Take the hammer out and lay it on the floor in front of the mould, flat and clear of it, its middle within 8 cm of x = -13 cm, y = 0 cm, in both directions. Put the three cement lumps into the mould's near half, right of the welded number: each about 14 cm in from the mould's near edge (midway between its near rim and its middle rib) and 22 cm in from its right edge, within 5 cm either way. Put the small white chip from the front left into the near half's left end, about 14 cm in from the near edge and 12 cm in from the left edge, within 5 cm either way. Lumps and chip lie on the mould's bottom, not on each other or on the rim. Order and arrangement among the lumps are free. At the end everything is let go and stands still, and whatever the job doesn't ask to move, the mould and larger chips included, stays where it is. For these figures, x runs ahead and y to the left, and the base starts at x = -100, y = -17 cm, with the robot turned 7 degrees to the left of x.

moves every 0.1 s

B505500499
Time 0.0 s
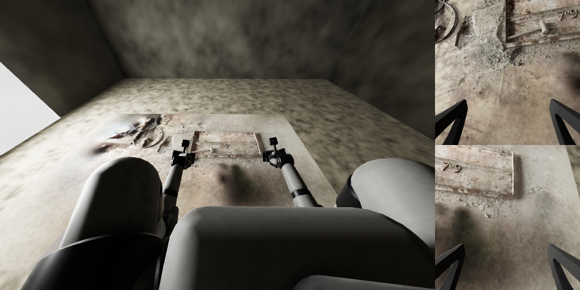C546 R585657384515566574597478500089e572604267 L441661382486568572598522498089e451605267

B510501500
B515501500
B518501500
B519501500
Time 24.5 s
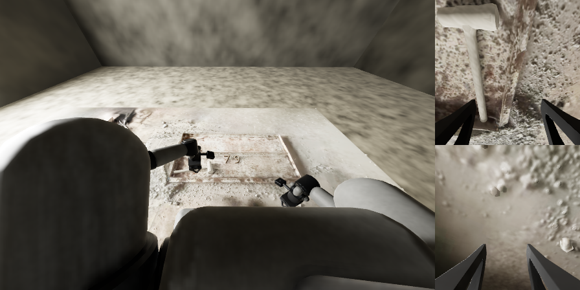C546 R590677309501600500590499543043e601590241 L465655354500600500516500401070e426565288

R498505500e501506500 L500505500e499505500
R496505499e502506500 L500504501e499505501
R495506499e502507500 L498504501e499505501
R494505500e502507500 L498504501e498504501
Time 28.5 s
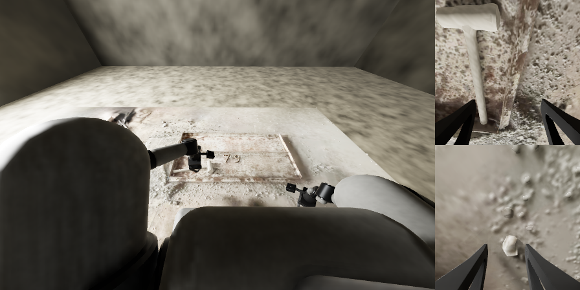C546 R613684311500600499559500581040e612576246 L464654354500600500516500401070e426564288

R501507502
R500504501500500500460
R501501500499500500460
R502500501500500500476
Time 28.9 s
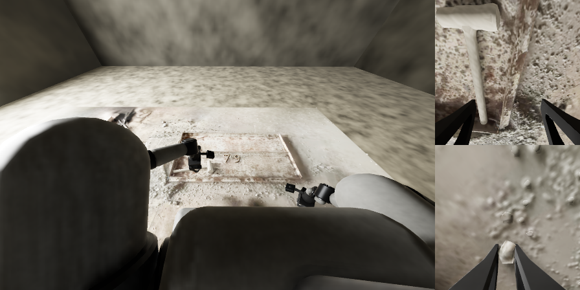C546 R613685312500600500559501581016e611577247 L464654354500600500516500401070e426564288

R502500501500500500484
R503500500500500500484
R503500500500501500484
R502501499
R502501500
R502500500
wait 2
R499491503
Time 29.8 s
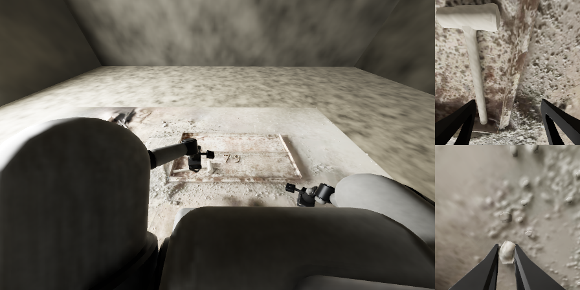C546 R612685312499600500559501580016e611577247 L464654354500600500516500401070e426564288

R497481507
R488473523503502500490
R484471537507504500490
R475475552511506501490
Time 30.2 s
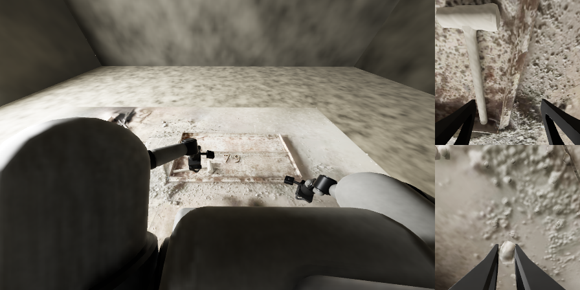C546 R609676321499600504563497578016e611576249 L464654354500600500516500401070e426564288

R471481559512508502490
R467488561513508502490
R469492559513508502490
R469496559513508502490
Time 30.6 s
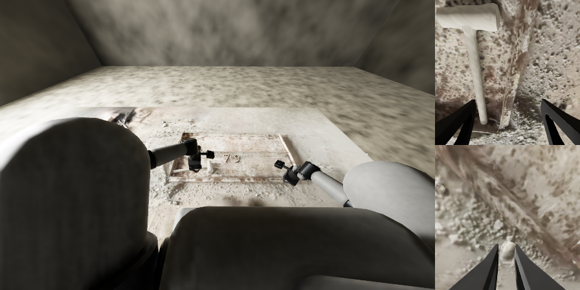C546 R597671344498598521572487568016e602585258 L464654354500600500516500401070e426564288

R469498561513508501490
R470502558512508501490
R469504555511507502490
R473507547510506502490
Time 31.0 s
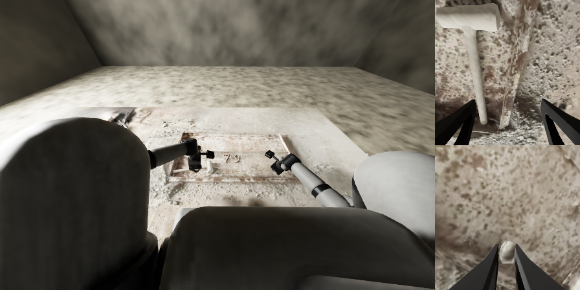C546 R587674365500594535579479557016e588593270 L464654354500600500516500401070e426564288

R474508543510505502490
R481510532508504501490
R487510525506503500490
R493508517504501500490
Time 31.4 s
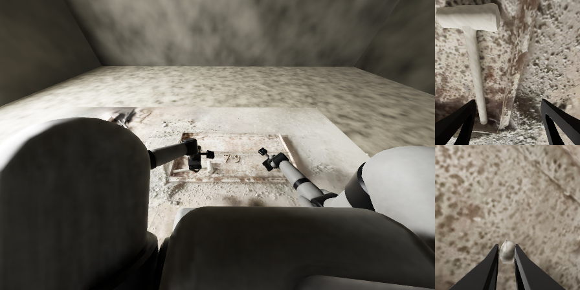C546 R581680375500591542583477551016e577595278 L464654354500600500516500401070e426564288

R495505511
R499502508
R500502507
R500500506502500499514
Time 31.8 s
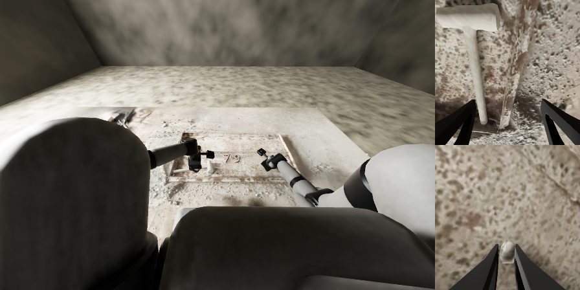C546 R580683377499591542583477551017e575594281 L464654354500600500516500401070e426564288

R500497505502500499513
R501496505502500499511
R501497504
R501497504
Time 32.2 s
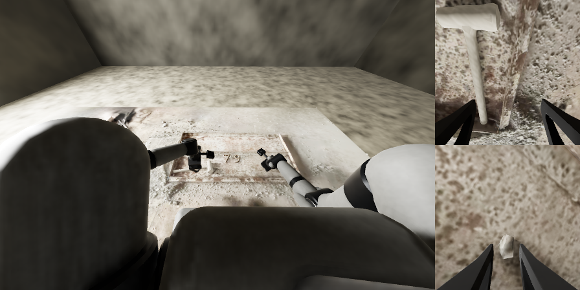C546 R580683377499590543583477551028e574594281 L464654354500600500516500401070e426564288

R501497504
R501497503
R500498503
hold
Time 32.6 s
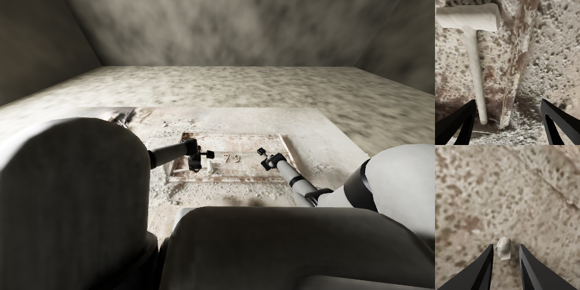C546 R580682378500590544583475551028e575595281 L464654354500600500516500401070e426564288

hold
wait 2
R497491496 L502503503502500500500
R493481491 L502506507504500500500
R481479473495493498500 L504511510505500500500
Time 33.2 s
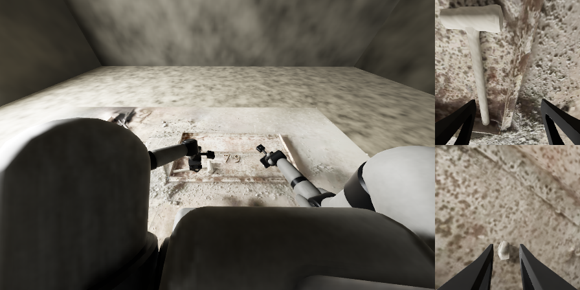C546 R576673378500589546581473552028e578595277 L465655355500600503516503401070e427565288

R475485454490487496500 L506515513505500499500
R466497441485481496506 L507518517506501499492
R466501439484479494506 L508520519507501500492
R467504441484477494510 L509520517506501500487
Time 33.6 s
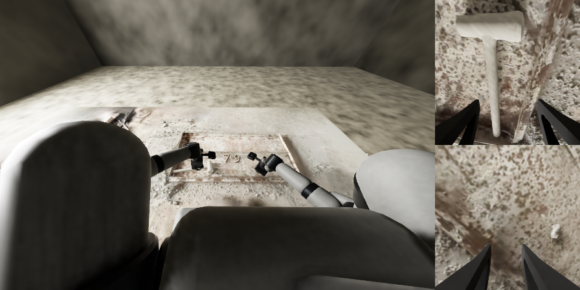C546 R562670360495595532565479573032e588593270 L466661361500599511516511402062e430570289

R467503446485476494507 L510519515506501499491
R473505454486478493510 L507516513505500499487
R475509458487479493507 L505515511504500499491
R482511468489482495500 L504513508503500500500
